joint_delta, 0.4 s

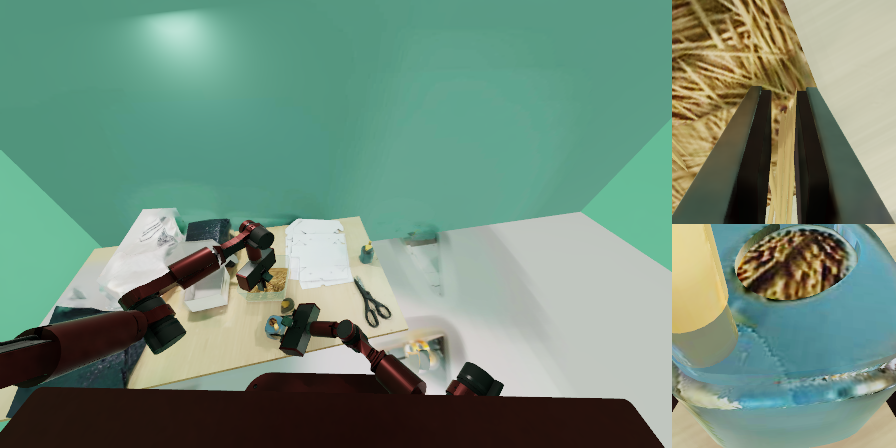R joints 126 -108 -133 -27 82 32 -86, 441 199 38, 24 82 -52, 96 -28 0, 59. L joints -126 -89 138 -58 -30 91 73, 581 286 75, -12 2 -99, -92 36 12, 8. Torso joints 270. Base. Camera 95 0 875, 73 0 -68, 1 -100 1

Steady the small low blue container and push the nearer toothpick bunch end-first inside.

R500500500500500500500460 L509516482430489537456492 B500500500
